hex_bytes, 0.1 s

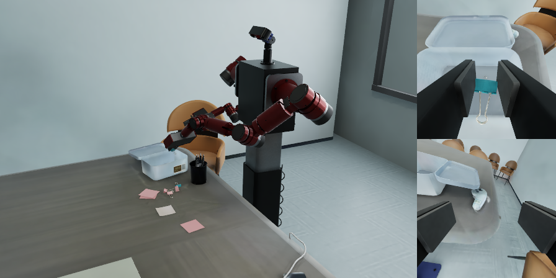R -121 751 2263, -87 38 -31, -43 -27 86, 78. L -193 757 1946, -46 67 58, 79 1 61, 23. Camera 890, 0 34 94, 100 0 0

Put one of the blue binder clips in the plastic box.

8008008008008008000197C7804833800800800FFF
